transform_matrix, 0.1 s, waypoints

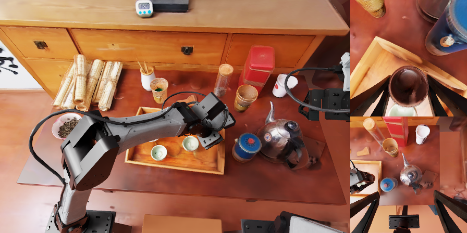R 268 -349 312, 47 0 -88, -1 -100 -1, 98. L 306 -116 73, 23 -46 -86, -90 -44 0, 63. Camera -17 -1 709, 53 4 -85, 5 -100 -1
right matrix: 0.884 -0.007 0.467 0.268 -0.009 -1.000 0.002 -0.349 0.467 -0.006 -0.884 0.312; gripper: 0.098
left matrix: 0.378 -0.897 0.228 0.306 -0.772 -0.442 -0.456 -0.116 0.510 -0.004 -0.860 0.073; gripper: 0.063

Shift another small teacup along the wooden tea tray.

right matrix: 0.884 -0.006 0.468 0.268 -0.008 -1.000 0.003 -0.349 0.468 -0.006 -0.884 0.312
left matrix: 0.382 -0.895 0.230 0.302 -0.775 -0.446 -0.448 -0.113 0.504 -0.007 -0.864 0.053; gripper: 0.060
